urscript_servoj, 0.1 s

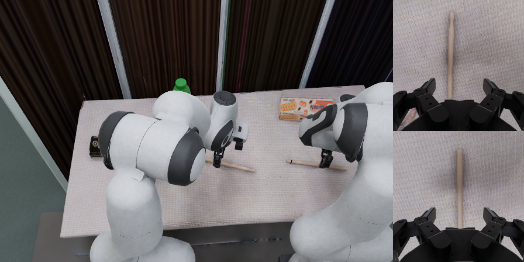R joints -10 6 -10 -152 2 158 38, 400 -393 73, 1 -1 -100, -97 24 -1, 85. L joints -13 10 -18 -139 6 149 27, 419 -4 101, 0 0 -100, -95 30 0, 85. Camera -263 142 1229, 58 -5 -81, -9 -100 0
servoj([-0.1665, 0.1013, -0.1674, -2.6531, 0.0406, 2.7564, 0.6594]) # right
rq_move(0) # right
servoj([-0.2247, 0.1777, -0.3095, -2.4344, 0.0992, 2.6015, 0.4789]) # left
rq_move(0) # left

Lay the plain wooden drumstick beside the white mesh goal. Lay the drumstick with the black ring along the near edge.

servoj([-0.1676, 0.1085, -0.1685, -2.6508, 0.0428, 2.7591, 0.6548]) # right
servoj([-0.2526, 0.2600, -0.3009, -2.3755, 0.1482, 2.6199, 0.4285]) # left
